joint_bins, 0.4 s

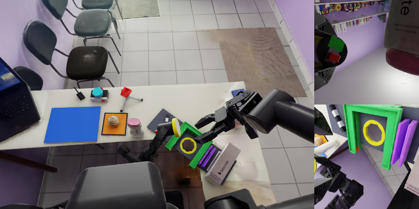R joints 26 -114 -6 -114 101 -20 -57, 314 -240 170, -19 71 -67, -84 24 49, 80. L joints -2 21 -67 -103 98 -30 -37, 331 -118 193, 68 -55 49, -39 30 87, 54. Camera 81 -72 919, 45 -2 -89, -4 -100 0

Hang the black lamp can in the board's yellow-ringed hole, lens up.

115 153 144 133 80 131 121 199 128 128 128 128 128 128 128 33
